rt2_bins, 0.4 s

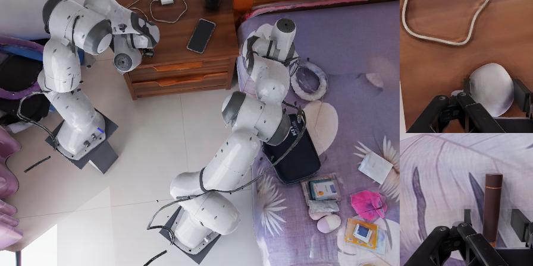R 682 -146 472, 0 0 -100, 88 48 0, 55. L 406 356 453, 50 29 -82, 50 -87 0, 57. Camera -189 -431 2303, 23 18 -96, 61 -79 0

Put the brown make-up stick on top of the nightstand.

0 128 128 128 127 129 129 224 128 128 128 128 128 128 0
